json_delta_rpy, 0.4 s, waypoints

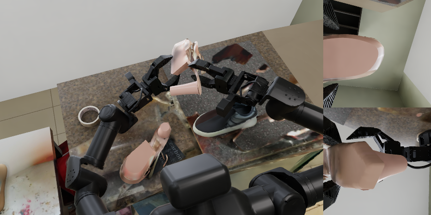R 513 -173 270, 78 58 -24, 11 25 96, 59. L 585 -159 244, 33 -91 25, 14 31 94, 95. Camera -81 129 1017, 52 -16 -84, -30 -95 0

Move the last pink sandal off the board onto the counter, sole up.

{"right": {"position": {"x": 0.3, "y": -0.2, "z": -0.1}, "rotation": {"roll": -0.1, "pitch": 0.1, "yaw": 0.0}, "grip": 0.20}, "left": {"position": {"x": 5.9, "y": -11.4, "z": 2.6}, "rotation": {"roll": 0.1, "pitch": 0.1, "yaw": 0.1}, "grip": 0.58}}
